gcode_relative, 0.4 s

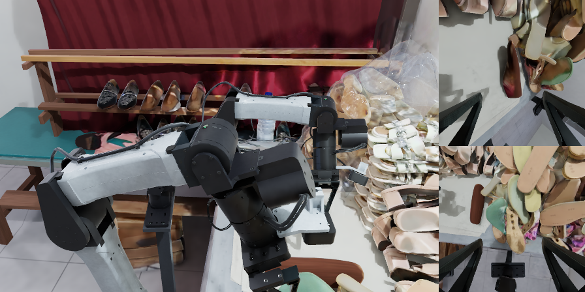R 269 -268 305, 45 2 -89, 0 -100 -3, 98. L 443 32 166, -2 -60 -80, -31 -76 57, 97. Camera 159 -651 763, 2 85 -52, 100 -3 0

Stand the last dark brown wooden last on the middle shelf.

T2 G91 G1 X-3.3 Y-16.3 Z-13.2 A-0.1 B1.4 C-1.8 S98.0
